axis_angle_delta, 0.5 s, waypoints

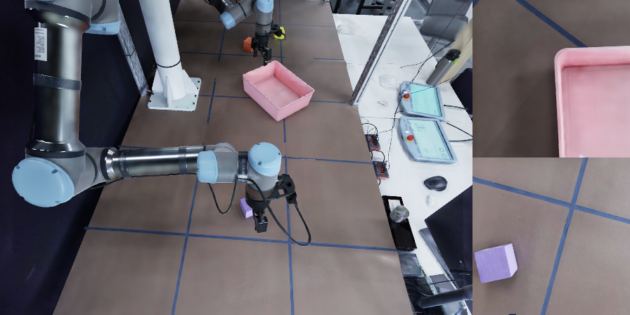R 450 -795 217, -2 -5 -100, 24 -97 4, 87. L 460 129 145, 0 0 -100, 59 -80 0, 88. Camera 412 -1133 1017, -4 58 -82, 100 7 0

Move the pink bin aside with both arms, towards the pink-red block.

right position: 13.1 13.7 -3.0; rotation: -0.24 0.05 0.97 7.5
left position: -0.2 -0.3 0.0; rotation: -0.36 0.08 0.93 0.2
